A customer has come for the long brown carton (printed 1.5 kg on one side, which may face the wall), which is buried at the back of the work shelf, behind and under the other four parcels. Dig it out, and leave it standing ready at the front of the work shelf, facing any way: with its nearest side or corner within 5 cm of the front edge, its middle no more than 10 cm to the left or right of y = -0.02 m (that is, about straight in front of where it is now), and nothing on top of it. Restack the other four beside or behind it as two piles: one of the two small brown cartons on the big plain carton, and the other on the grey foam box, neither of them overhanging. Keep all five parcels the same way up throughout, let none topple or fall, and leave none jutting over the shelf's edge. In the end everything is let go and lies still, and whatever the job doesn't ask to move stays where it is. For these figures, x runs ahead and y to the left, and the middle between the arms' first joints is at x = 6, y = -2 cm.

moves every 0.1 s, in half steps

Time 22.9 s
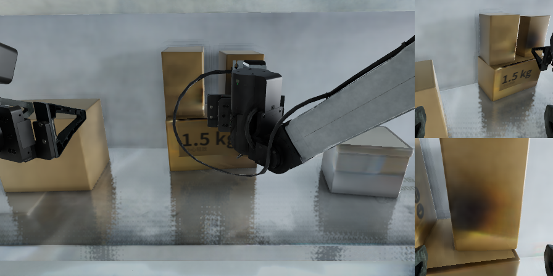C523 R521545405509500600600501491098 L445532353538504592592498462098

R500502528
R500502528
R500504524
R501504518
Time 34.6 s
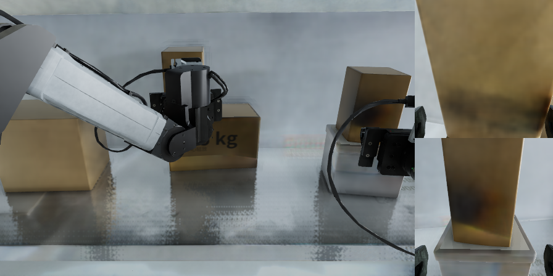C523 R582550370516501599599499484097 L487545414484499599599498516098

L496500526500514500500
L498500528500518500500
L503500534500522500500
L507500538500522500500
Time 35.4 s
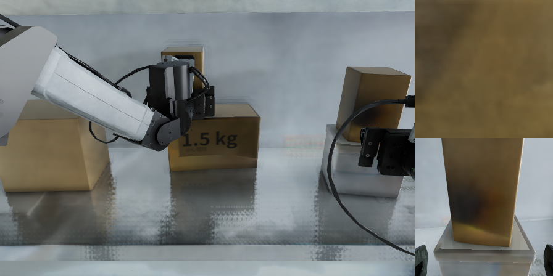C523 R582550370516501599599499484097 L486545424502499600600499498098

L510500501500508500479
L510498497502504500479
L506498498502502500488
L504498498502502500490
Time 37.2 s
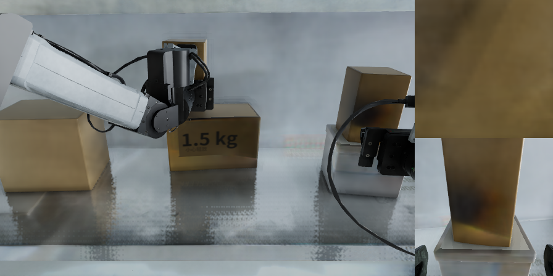C523 R582550370516501599599499484097 L488539421506501600600500494086

L481360463530496476490
L458366453526494478490
L437362439526494480490
L439364439526494480490
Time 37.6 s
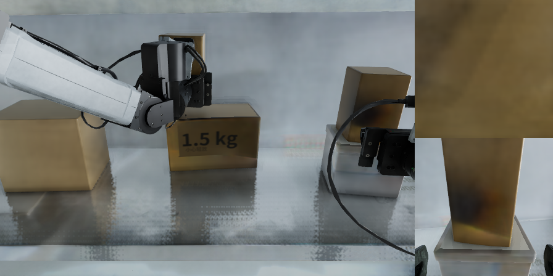C523 R582550370516501599599499484097 L487537418507501600600501493086

L452362452528494478490
L463370463528494476490
L439394469526494480490
L411402467525494482490
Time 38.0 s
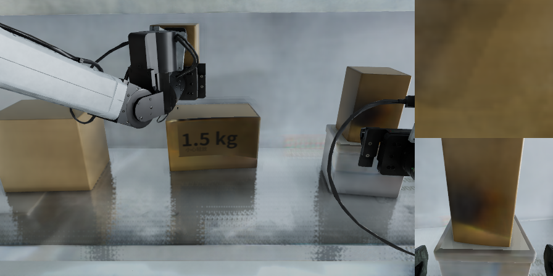C523 R582550370516501599599499484097 L484532414507499600600499493086

L389398465527492482490
L409386469528492480490
L415380469532494479490
L419386464533500481490
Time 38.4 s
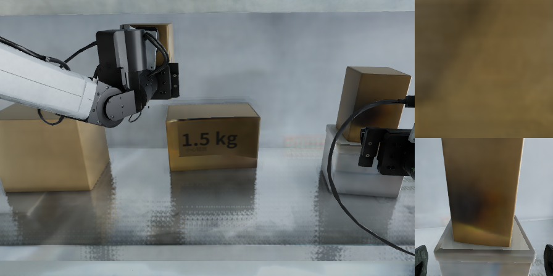C523 R582550370516501599599499484097 L470531414502500600600500498086

L407398461531502485490
L419396466531498484490
L417390468533498485490
L421390464535500485490
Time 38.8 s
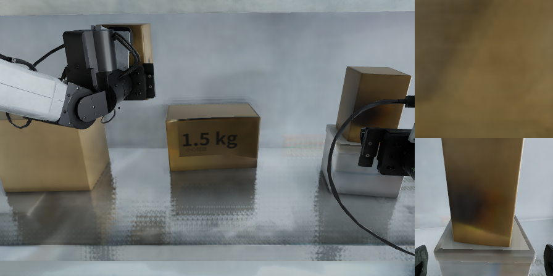C523 R582550370516501599599499484097 L457531412501500600600500499086

L413396461533502489490
L427396464533500487490
L427392464535498489490
L427394462533500491490
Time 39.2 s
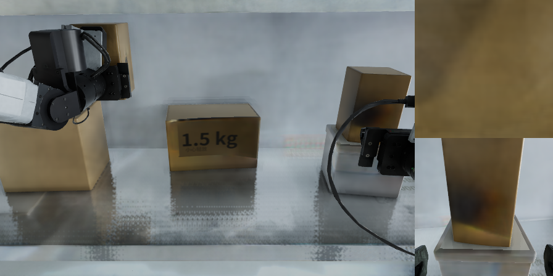C523 R582550370516501599599499484097 L446531411499500600600499501086

L416398459534502493490
L431398463534500493490
L431398463534500495490
L435400463534502497490
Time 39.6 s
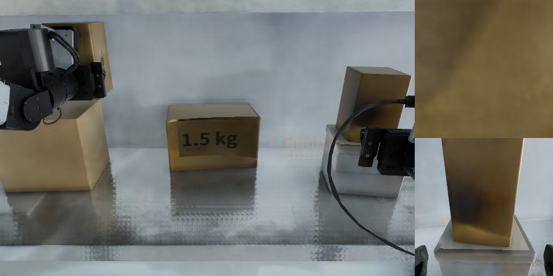C523 R582550370516501599599499484097 L433530410499499600600499501086

L425404460534504499490
L439402461534500499490
L439400461534500501490
L441398461534504503490
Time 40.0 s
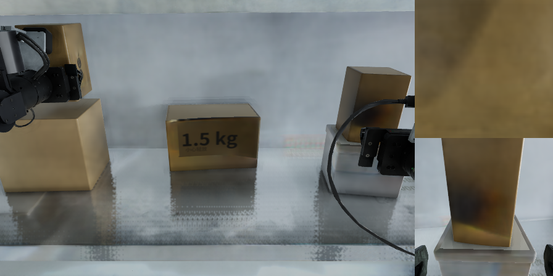C523 R582550370516501599599499484097 L421531408497499600600499503086

L441400461532506503490
L443414462533502505490
L461426465533502505490
L489436469533504505490
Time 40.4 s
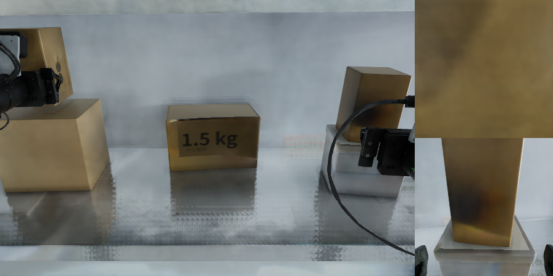C523 R582550370516501599599499484097 L410533407497502600600499503086

L504436474537504505490
L504448480532502503490
L501466486524500504490
L499462488522500502490
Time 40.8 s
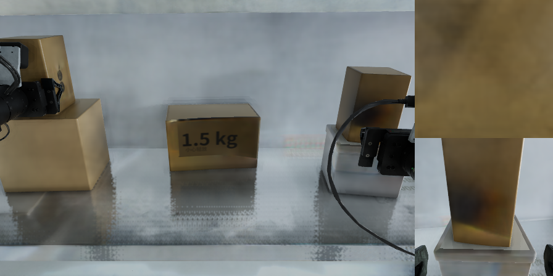C523 R582550370516501599599499484097 L411537405499500600600499501085

L497486492510500501490
L498510494500498498490
L498508494500498498514
L496508494500498498513
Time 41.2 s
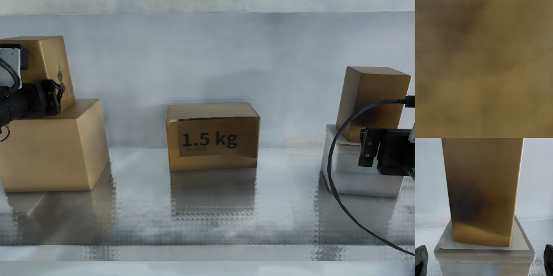C523 R582550370516501599599499484097 L411537405499499600600499501092

L496506494500498498510
L496506494
L496506494
L496506494
L496504476
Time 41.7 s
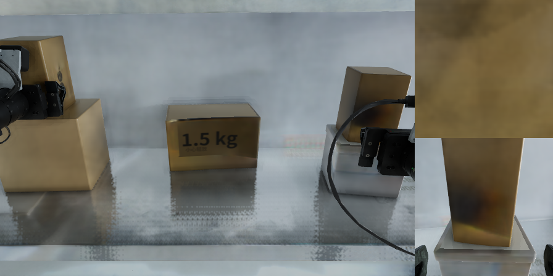C523 R582550370516501599599499484097 L411538405499499600600499501097

L497498458
L495490442
L497476436
L500478430
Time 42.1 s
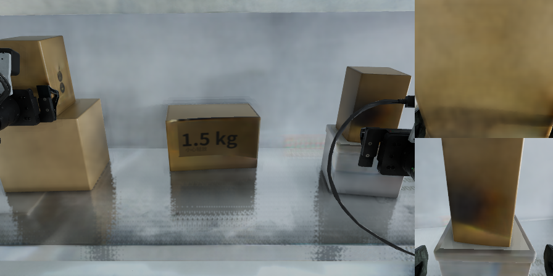C523 R582550370516501599599499484097 L411537397498498600600499502097

L503492432
L503502436
L502506456494502496500
L501508464494502496500
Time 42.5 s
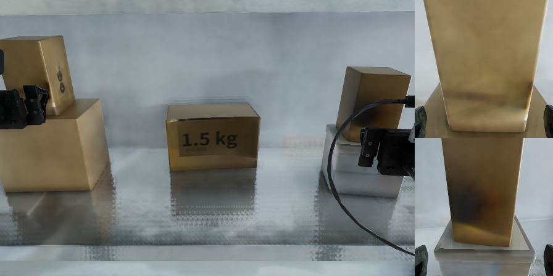C523 R582550370516501599599499484097 L411535388498496600600500502097

L502512470492502497500
L501512468494500496500
L504508472
L502506474
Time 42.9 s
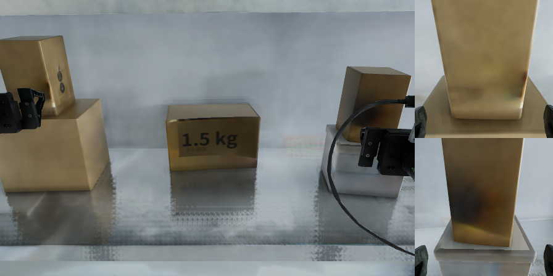C523 R582550370516501599599499484097 L411535384498497600600500502097

L500508476
L500506476
L502506476
L503506484
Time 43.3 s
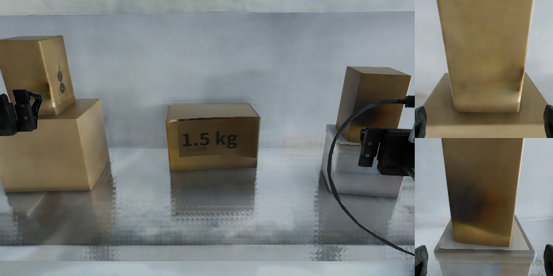C523 R582550370516501599599499484097 L411535381498497600600500502097

L501508490
L500510494494502496500
L500508494
L500506494
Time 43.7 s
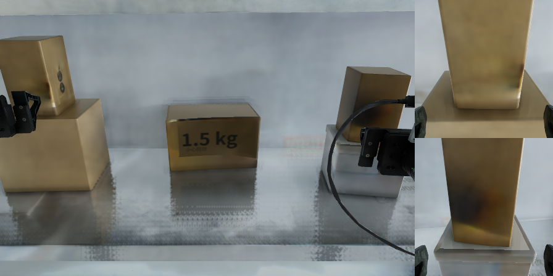C523 R582550370516501599599499484097 L411536380498499600600499502097

L504502496
L502498496
L500496496
L500496498
